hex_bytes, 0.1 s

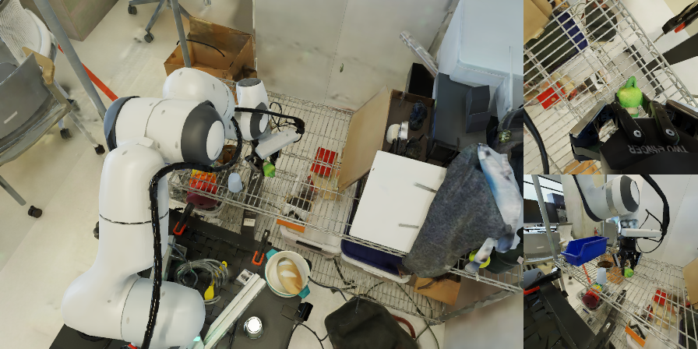R 25 1076 653, 18 95 -26, -82 -1 -58, 44. Camera 1096, 0 86 51, 100 0 0

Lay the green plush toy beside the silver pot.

7758447E7800800800F18
